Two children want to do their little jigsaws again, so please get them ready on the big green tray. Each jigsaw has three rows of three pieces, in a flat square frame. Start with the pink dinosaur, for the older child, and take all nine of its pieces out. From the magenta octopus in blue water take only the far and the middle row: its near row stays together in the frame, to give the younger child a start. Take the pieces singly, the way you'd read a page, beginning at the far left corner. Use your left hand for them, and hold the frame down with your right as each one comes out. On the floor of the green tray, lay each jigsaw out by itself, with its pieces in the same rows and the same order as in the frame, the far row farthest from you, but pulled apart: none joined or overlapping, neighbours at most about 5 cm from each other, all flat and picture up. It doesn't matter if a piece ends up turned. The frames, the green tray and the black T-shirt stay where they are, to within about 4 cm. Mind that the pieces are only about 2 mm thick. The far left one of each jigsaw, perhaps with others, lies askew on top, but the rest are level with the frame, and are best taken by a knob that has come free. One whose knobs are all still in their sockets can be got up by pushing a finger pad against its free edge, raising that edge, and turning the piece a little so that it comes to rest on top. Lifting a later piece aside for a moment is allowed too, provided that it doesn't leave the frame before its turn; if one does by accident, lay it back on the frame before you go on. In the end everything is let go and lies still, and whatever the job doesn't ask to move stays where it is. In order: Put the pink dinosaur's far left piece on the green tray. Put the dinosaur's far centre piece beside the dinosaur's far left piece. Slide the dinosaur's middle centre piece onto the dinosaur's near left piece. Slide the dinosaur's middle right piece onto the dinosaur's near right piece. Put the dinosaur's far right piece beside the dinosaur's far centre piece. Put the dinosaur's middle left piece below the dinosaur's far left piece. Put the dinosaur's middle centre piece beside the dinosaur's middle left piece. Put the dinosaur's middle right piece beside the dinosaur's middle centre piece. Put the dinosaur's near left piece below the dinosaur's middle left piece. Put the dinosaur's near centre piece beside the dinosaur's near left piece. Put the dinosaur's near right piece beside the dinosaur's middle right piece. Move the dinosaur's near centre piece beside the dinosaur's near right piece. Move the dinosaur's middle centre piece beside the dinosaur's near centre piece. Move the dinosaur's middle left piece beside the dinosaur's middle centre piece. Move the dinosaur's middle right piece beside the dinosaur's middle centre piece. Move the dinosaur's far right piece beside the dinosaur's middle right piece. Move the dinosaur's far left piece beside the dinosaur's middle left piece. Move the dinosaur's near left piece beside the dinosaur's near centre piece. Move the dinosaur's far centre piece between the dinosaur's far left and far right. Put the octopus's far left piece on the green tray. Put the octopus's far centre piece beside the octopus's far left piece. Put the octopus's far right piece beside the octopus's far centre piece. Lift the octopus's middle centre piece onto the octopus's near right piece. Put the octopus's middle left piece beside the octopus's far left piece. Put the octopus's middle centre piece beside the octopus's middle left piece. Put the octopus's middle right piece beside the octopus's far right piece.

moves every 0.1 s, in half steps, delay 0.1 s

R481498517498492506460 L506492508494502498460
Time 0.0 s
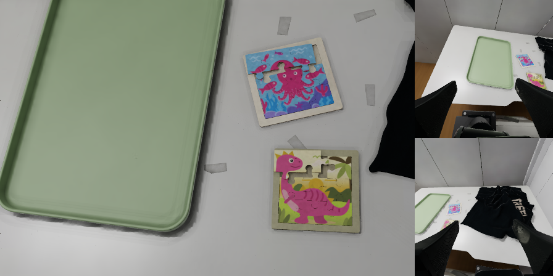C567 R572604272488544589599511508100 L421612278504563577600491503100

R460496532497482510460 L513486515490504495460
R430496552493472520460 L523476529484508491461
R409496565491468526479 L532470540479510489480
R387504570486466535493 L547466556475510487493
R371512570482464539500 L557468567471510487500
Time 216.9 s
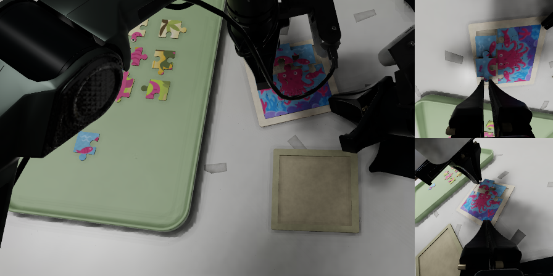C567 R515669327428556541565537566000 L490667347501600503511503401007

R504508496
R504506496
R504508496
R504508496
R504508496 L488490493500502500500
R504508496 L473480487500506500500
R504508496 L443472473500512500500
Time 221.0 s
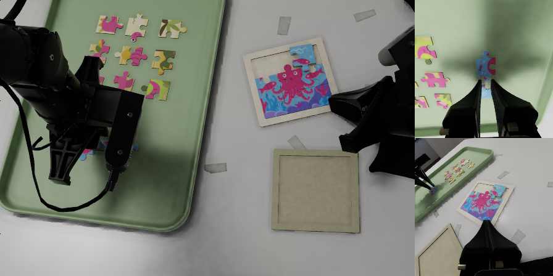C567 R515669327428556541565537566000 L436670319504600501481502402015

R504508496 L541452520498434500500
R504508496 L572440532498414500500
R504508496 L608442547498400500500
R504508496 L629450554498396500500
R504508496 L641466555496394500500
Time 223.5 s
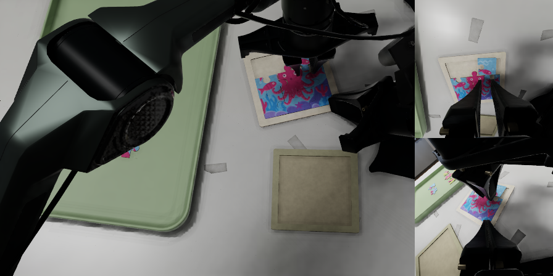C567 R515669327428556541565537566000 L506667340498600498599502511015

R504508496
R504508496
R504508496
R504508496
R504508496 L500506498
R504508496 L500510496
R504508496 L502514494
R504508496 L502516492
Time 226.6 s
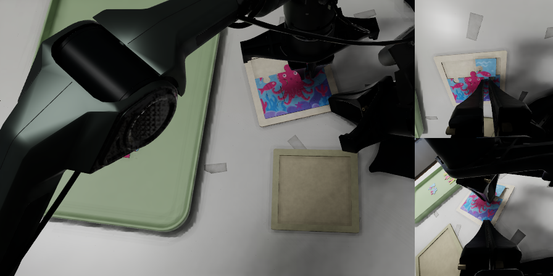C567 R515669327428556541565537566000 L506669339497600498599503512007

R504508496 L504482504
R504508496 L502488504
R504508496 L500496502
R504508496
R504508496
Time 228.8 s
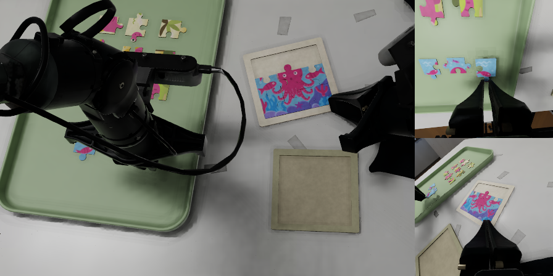C567 R515669327428556541565537566000 L454666308499600499598501482007

R504508496 L494526494
R504508496 L494520494
R504508496 L494514494
R504508496 L492514492
R504508496 L492514492
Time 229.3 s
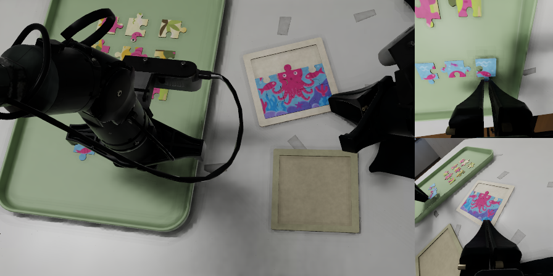C567 R515669327428556541565537566000 L454668309500600500598500481007

R504508496 L492514492
R504508496 L494512494
R504508496 L498506496
R504508496
R504506496
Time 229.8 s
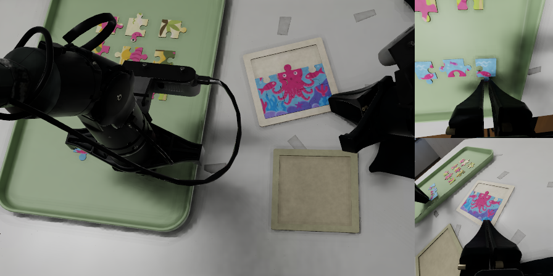C567 R515669327428556541565537566000 L454670308500600499598500481007

R504508496
R504508496
R504508496
R504508496 L500500500500500500509
R504508496 L500500500500500500509
R504508496 L500500500500500500505
R504508496
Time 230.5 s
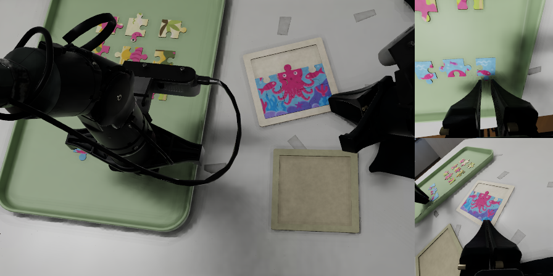C567 R515669327428556541565537566000 L454670307500600499598500481015

R504508496
R504508496
R504508496 L504486504500496500500
R504506496 L508470508500492500500
R504508496 L532452530500484500530
R504508496 L555436553502478498530
R504508496 L586438578502476498515
R504508496 L603448589502476500500
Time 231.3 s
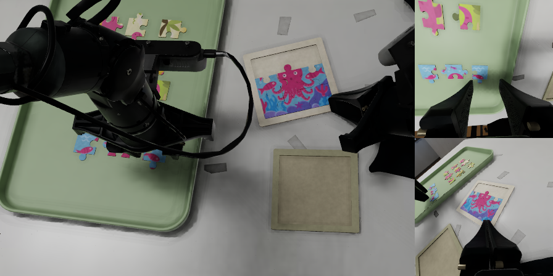C567 R515669327428556541565537566000 L461662316501600500600499492044

R504506496 L611468593498476502500
R504508496 L613480593494476506500
R504508496 L615492590492476508500
R504508496 L615500588492476508500
R504508496 L600508573494478508500
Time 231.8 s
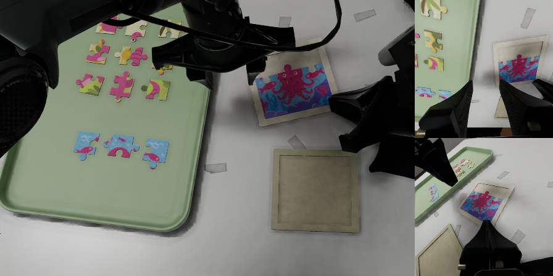C567 R515669327428556541565537566000 L487660337500600498600501510044

R504508496 L585514558496482506500
R504508496 L560516533500488504500
R504506496 L543516516502492502500
R504508496 L524510503506496498500
R504508496 L514506499510498496500
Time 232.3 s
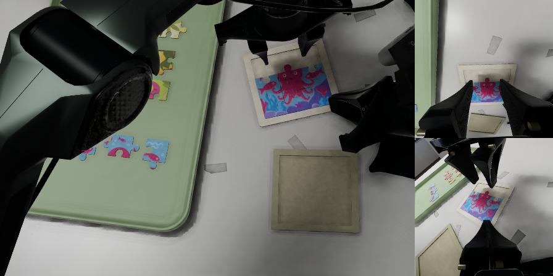C567 R515669327428556541565537566000 L499666344498600496598503519044

R504508496 L508498500510500496500
R504508496 L510488505510500496500
R504508496 L508480508508502498500
R504508496 L508478506506502498500
R504508496 L506480504
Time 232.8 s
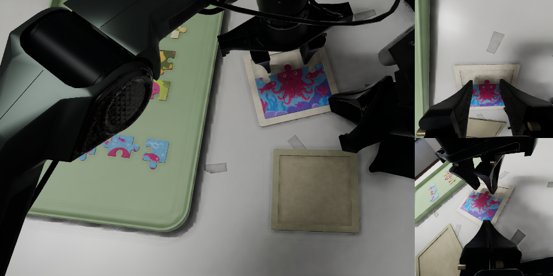C567 R515669327428556541565537566000 L499669343500600498598501519044

R504506496 L506480504
R504508496 L506484504
R504508496 L504490502
R504508496 L502496502
R504508496
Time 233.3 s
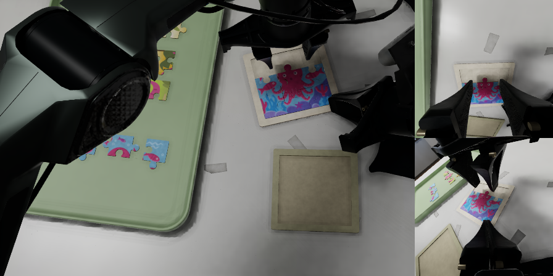C567 R515669327428556541565537566000 L500666343500600500598500518044

R504508496
R504508496
R504508496
R504508496 L500504498500500500472
R504508496 L498510496500500500472
R504508496 L498516494500500500486
R504508496 L498520492
R504508496 L498522494
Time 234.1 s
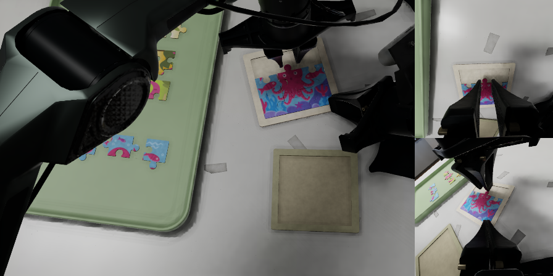C567 R515669327428556541565537566000 L500668343501600500598499519017

R504508496 L498524496
R504508496 L496530494498500502500
R504508496 L492536490496500504500
R504508496 L491532488494500506500
R504508496 L491526488494500504500
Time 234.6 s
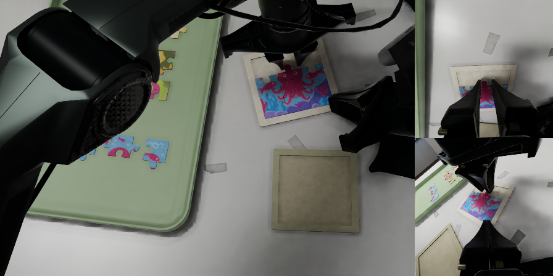C567 R515669327428556541565537566000 L500670343501600501598499519017

R504508496 L494520490496500504489
R504508496 L494516492496500502489
R504506496 L494516492
R504508496 L494516492
R504508496 L494514492
